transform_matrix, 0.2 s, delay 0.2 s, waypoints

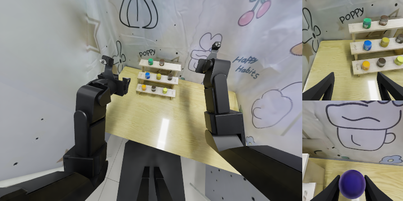R 640 -265 232, 76 -15 -63, -19 -98 0, 34. L 495 161 273, 86 -24 -44, -28 -96 -2, 60. Base. Camera 218 26 573, 48 0 -88, 3 -100 1
right matrix: 0.619 -0.192 0.761 0.640 -0.121 -0.981 -0.149 -0.265 0.776 0.000 -0.631 0.232; gripper: 0.034
left matrix: 0.419 -0.283 0.863 0.495 -0.146 -0.959 -0.243 0.161 0.896 -0.024 -0.443 0.273; gripper: 0.060
base: 0.000 0.000 0.000

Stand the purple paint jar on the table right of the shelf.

right matrix: 0.562 -0.375 0.737 0.621 -0.228 -0.927 -0.299 -0.332 0.795 0.000 -0.606 0.169; gripper: 0.028
left matrix: 0.443 -0.279 0.852 0.550 -0.137 -0.960 -0.243 0.107 0.886 -0.009 -0.464 0.269; gripper: 0.059
